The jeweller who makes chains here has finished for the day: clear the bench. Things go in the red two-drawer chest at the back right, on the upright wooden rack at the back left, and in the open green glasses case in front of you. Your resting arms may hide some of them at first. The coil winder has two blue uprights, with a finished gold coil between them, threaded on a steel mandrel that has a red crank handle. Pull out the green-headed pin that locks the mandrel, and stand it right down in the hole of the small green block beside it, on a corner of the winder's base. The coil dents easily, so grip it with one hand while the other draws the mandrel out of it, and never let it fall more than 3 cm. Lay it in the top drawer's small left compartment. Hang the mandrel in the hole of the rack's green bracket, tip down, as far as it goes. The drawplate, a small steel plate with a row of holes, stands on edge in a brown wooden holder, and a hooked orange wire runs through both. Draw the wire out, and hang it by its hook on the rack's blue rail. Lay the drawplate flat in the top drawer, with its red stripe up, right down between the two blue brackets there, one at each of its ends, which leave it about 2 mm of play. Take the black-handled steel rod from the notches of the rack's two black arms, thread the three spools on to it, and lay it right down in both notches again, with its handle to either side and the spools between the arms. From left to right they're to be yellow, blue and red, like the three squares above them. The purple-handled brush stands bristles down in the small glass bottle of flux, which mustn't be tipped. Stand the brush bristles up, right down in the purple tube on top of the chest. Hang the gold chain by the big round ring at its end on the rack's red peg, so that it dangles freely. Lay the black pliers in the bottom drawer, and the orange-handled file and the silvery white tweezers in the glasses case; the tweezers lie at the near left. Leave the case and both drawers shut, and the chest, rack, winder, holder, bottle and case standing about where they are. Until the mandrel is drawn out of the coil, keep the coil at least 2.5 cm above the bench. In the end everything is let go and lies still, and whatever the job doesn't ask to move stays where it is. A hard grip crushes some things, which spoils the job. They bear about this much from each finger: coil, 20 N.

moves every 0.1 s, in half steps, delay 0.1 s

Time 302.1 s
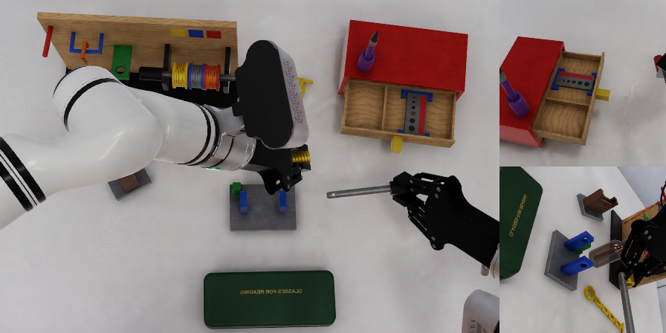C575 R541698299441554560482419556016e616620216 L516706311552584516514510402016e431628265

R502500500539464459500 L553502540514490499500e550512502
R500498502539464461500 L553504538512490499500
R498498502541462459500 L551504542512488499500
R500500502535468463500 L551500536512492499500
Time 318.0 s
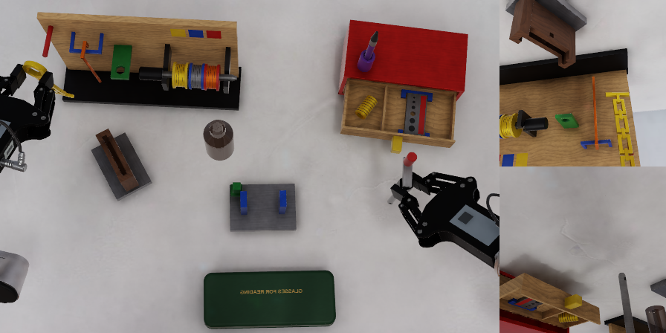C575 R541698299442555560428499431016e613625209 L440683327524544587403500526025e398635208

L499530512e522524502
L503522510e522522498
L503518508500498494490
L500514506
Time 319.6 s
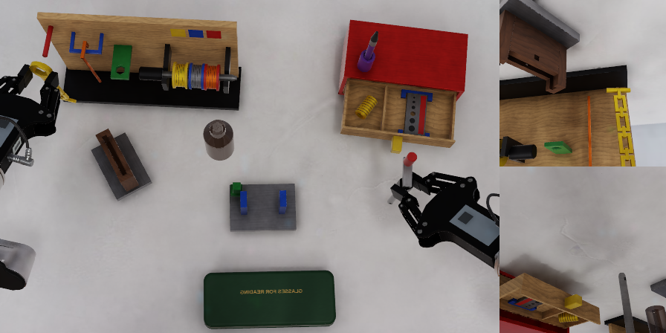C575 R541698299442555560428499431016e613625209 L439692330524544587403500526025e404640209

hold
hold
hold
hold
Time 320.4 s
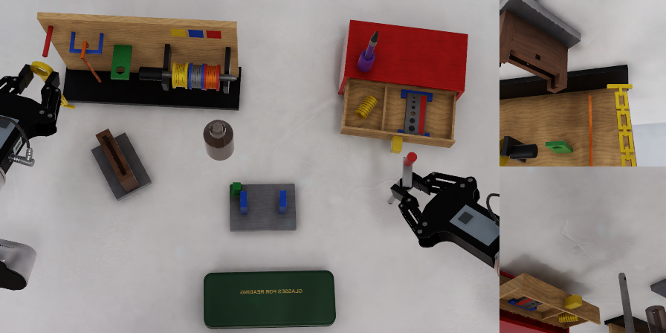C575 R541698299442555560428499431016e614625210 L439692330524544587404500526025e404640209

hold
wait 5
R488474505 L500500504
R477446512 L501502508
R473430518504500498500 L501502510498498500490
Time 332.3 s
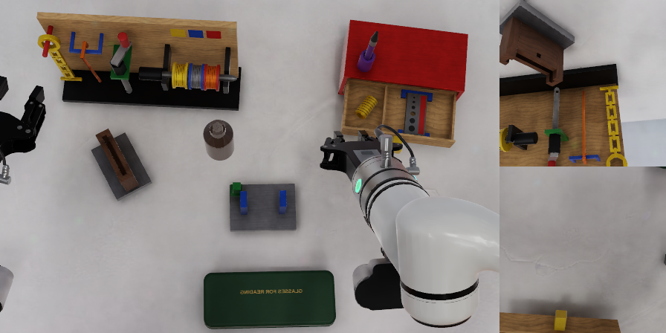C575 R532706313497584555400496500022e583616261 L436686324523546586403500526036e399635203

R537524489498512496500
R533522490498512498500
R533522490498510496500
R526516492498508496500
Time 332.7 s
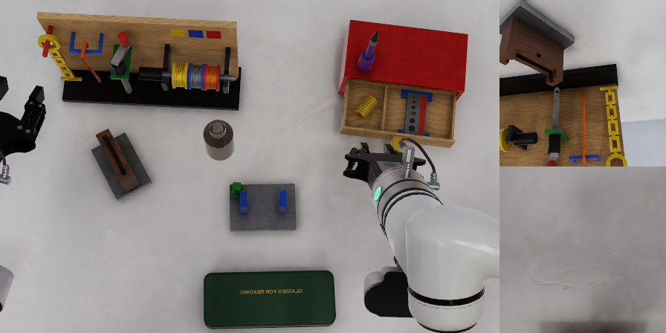C575 R538710312502584554400498507022e584619259 L436686324523546586403500526036e399635203

R522514492498506498500
R518512493498504498500e509518485
R516510495500504498500e507518485
R514508495500506500500
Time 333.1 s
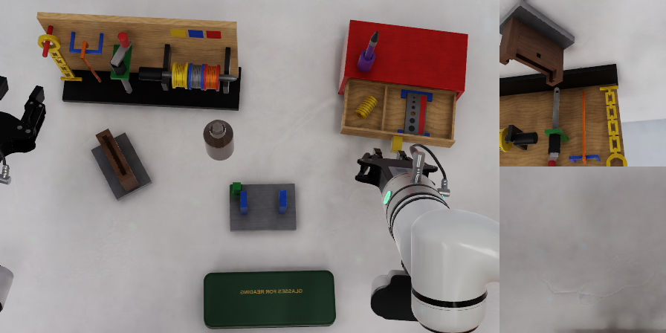C575 R541712311505585553401499511022e585621258 L436686324523546586403500526036e399635203

R512508495
R514508497498504498500
R514508497
R508504497
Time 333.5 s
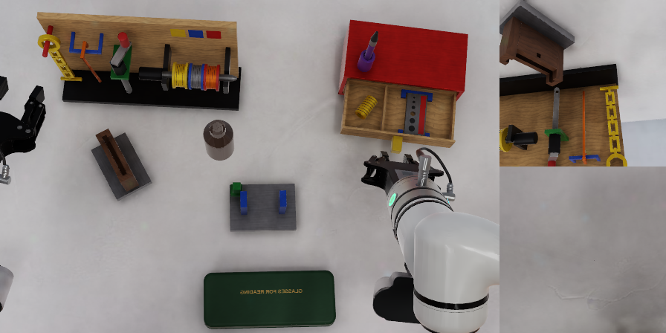C575 R543713310507585552401500513022e586622257 L436686324523546586403500526036e399635203

hold
hold
hold
R503518516500500500512
R504534530500502500512
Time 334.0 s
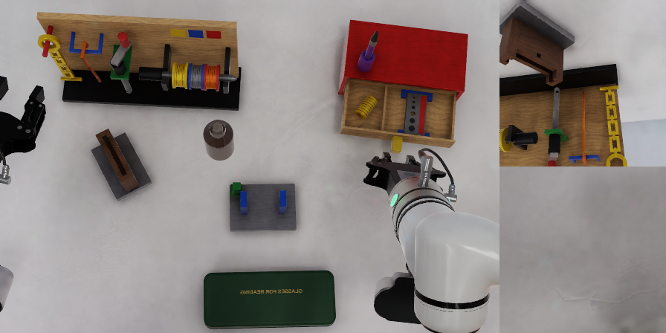C575 R544714311507585552401500514025e585622257 L436686324523546586403500526036e399635203

R505524542500502500508
R499508548
R502498556
R502498550
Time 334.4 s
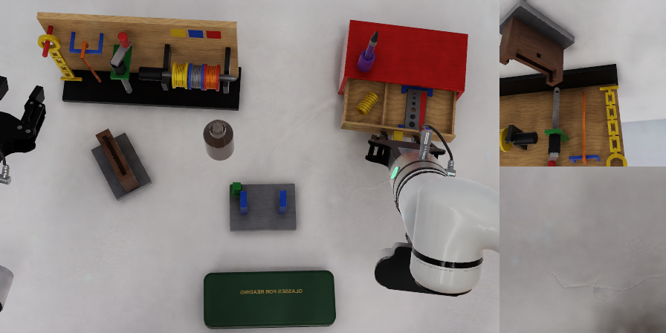C575 R546718322508585552401500514033e582622258 L436686324523546586403500526036e399635203

R500498534
R500498528
R500500526
R500498526
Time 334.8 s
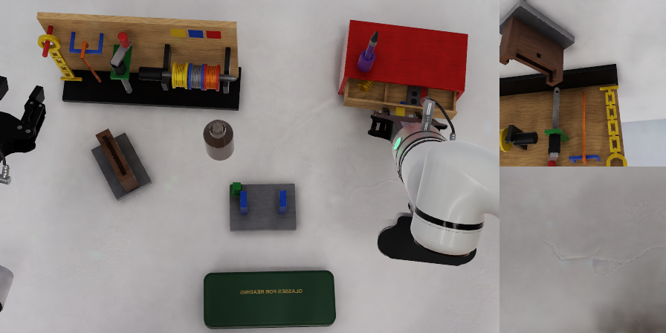C575 R547718328508585552401500514033e580621260 L436686324523546586403500526036e399635203

R497498520
R497498516
R497498512
R497498512
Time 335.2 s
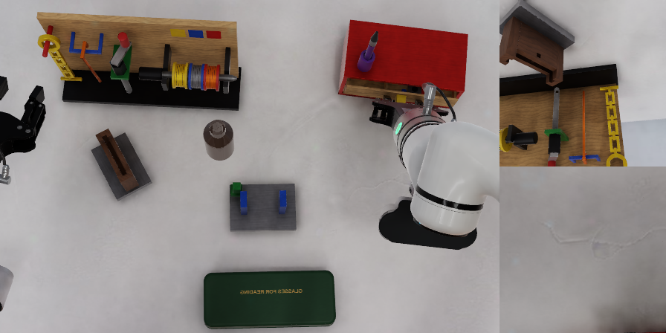C575 R547718330508585552401500515033e579621261 L436686324523546586403500526036e399635203

R497500514
R497500514
R497498510
R496498504
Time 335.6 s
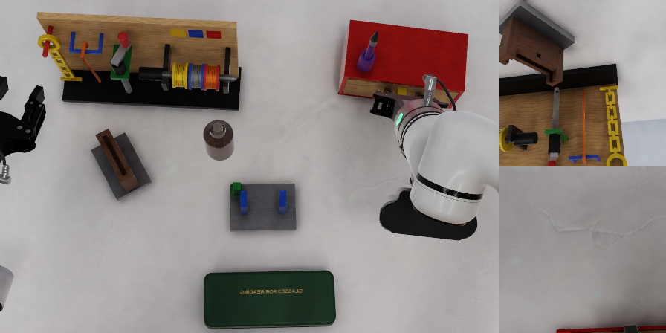C575 R547718333508585552401500515033e578620261 L436686324523546586403500526036e399635203

R496498502
R496498502
R496498502
R496498502
R496498502
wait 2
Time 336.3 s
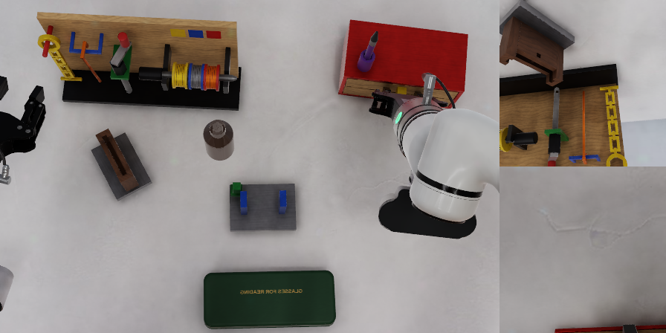C575 R547718333507585552401500515033e578620261 L436686324523546586403500526036e399635203

R496484476
R493466452
R500444440
R508424443
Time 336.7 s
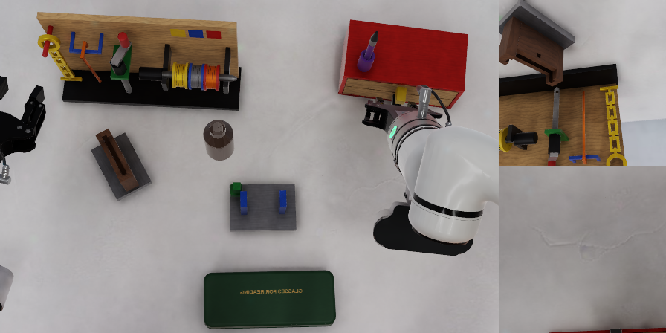C575 R544711325506585552401499514033e581618261 L436686324523546586403500526036e399635203

R510450469
R514484493
R512500497
R508502497
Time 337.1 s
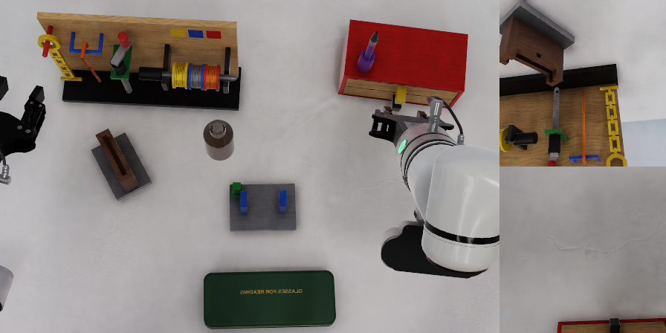C575 R544704321507585553401499514033e585614261 L436686324523546586403500526036e399635203

R506502496
R506502496
R506502498
R504502498
hold
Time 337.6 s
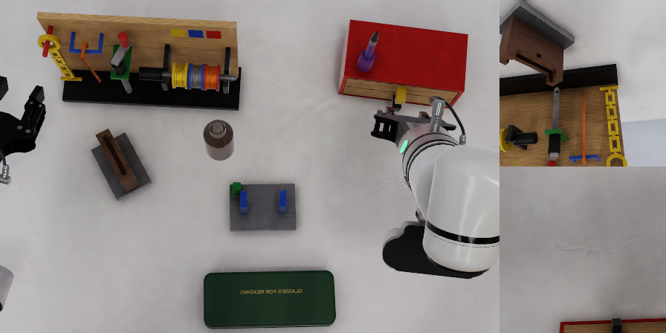C575 R545704321507585552401500514033e585614261 L436686324523546586403500526036e399635203

hold
hold
hold
hold
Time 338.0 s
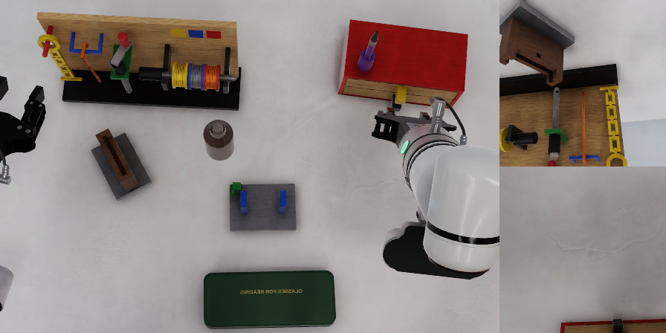C575 R545704321507585552401500514033e585614261 L436686324523546586403500526036e399635203

hold
hold
hold
hold
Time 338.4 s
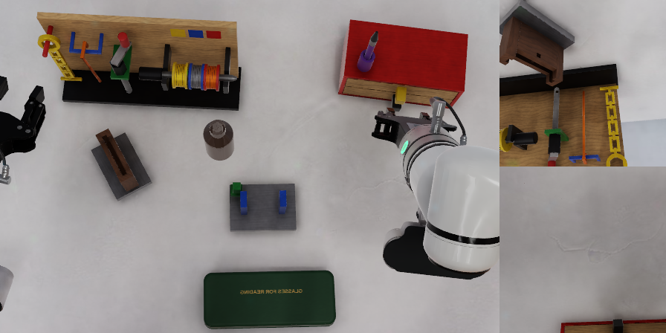C575 R545704321507585552401500514033e585614261 L436686324523546586403500526036e399635203

hold
hold
hold
hold
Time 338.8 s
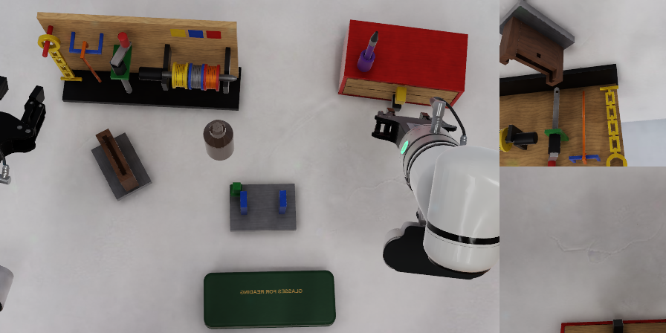C575 R545704321507585552401500514033e585614261 L436686324523546586403500526036e399635203

done
